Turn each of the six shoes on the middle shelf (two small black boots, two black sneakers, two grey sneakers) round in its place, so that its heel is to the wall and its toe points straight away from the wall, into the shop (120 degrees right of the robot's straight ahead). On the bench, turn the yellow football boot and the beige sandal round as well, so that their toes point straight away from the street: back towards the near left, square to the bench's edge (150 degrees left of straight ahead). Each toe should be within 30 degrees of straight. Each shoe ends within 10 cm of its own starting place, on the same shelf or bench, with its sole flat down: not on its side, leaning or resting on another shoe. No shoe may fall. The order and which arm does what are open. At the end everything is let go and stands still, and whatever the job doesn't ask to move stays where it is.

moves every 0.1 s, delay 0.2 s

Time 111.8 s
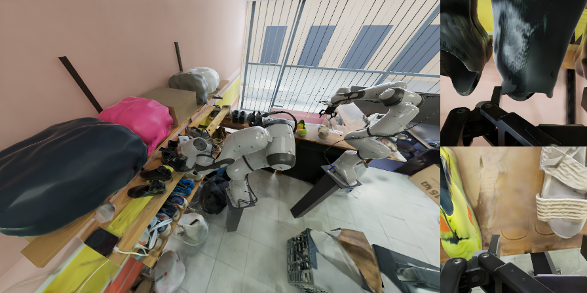C544 R796694562500600500587500451089e792587449 L417663394432565534465512407089e564590348

L544507445487485486500
L526505469492491492500
L512504490497497496500
L505504499499499497500
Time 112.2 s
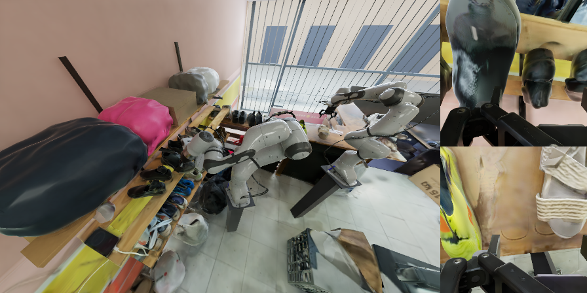C544 R796694562500600500587500451089e792587449 L432663373440579512483501402089e586599366

L503503501499500497500
L502502500
hold
hold
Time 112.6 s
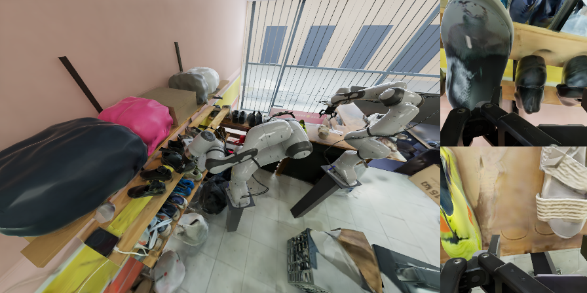C544 R796694562500600500587500451089e792587449 L434664372441580509485500401089e589600369

L499498501
L499497500
L499497500
L499498499
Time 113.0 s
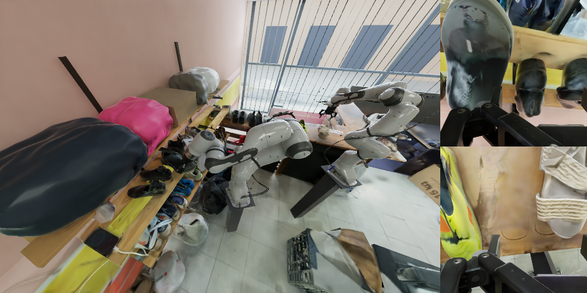C544 R796694562500600500587500451089e792587449 L434665372442581509485500401089e589600368

hold
hold
hold
hold
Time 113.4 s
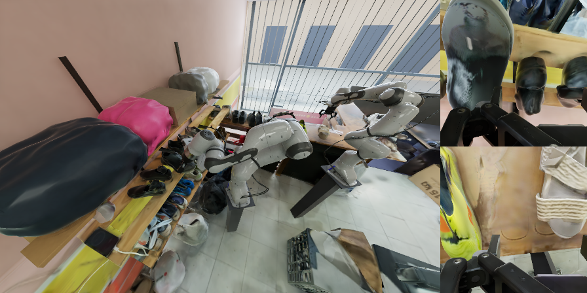C544 R796694562500600500587500451089e792587449 L434664372442581509485500401089e589600368

hold
L481507502500499502487
L463513504500498504487
L445519505501497505490
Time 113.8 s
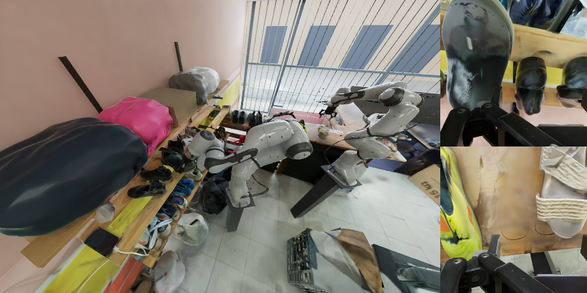C544 R796694562500600500587500451089e792587449 L434664372442581509485500401088e587599368

L435525506501496505500
L430528505501496504500
L428528504500495504500
L431529503500495504500
